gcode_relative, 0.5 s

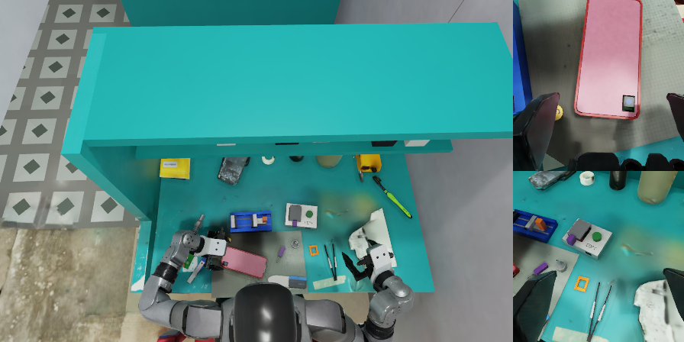R 172 -273 237, 75 32 -57, 38 -92 -2, 81. L 192 111 69, -16 -64 -75, -97 24 1, 81. Camera 9 27 1188, 39 -2 -92, -3 -100 1

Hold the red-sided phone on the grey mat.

T2 G91 G1 X0.3 Y-0.5 Z-15.5 A-0.5 B-0.2 C-0.5 S81.4
